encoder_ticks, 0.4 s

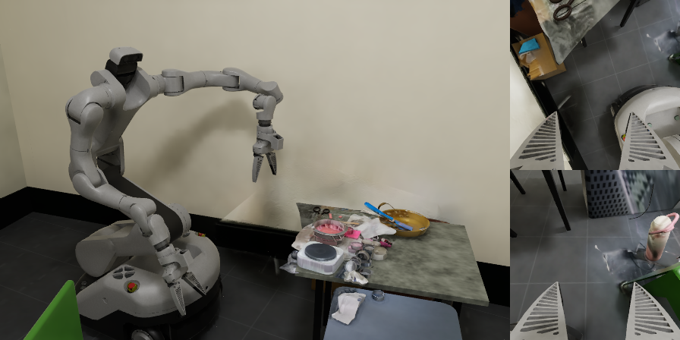R joints -68 1 -1 -102 -1 -53 0, 429 -217 -214, 51 1 -86, 1 -100 -1, 119. L joints -41 66 97 -92 -147 79 57, 452 328 120, 0 0 -100, -28 -96 0, 119. Base. Camera 1308 -1361 842, -44 83 -34, 88 47 0
1274,2056,2039,888,2040,1441,2050,119,1579,2802,3152,1004,373,2949,2692,119,0,0,2048

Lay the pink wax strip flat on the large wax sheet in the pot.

1274,2056,2039,888,2040,1441,2050,119,1578,2802,3152,1004,370,2946,2694,119,5,0,2048
